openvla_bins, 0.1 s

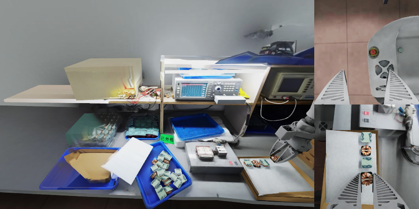R 616 277 659, -13 83 54, 1 -55 84, 32. L -248 766 483, -6 81 58, 100 9 -3, 119. Base. Camera 676, 0 -87 -49

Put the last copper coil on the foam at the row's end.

132 128 127 128 130 127 48 128 128 128 128 128 128 253 128 128 128
